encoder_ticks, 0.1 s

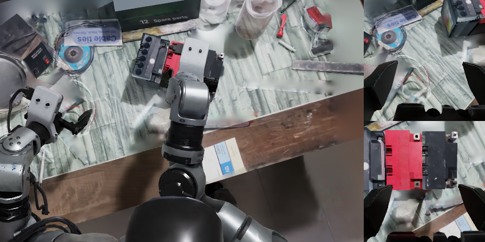R joints -120 34 -88 23 -56 82 -18, 360 -6 153, 44 -9 -90, -21 -98 0, 82. L joints -16 65 31 -24 -50 77 -30, 287 255 157, 68 -31 -67, -40 -91 1, 82. Camera 141 8 861, 17 0 -99, 4 -100 0
677,2439,1049,2308,1409,2986,1846,82,1869,2791,2398,1777,1481,2922,1708,82

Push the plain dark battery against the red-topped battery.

done
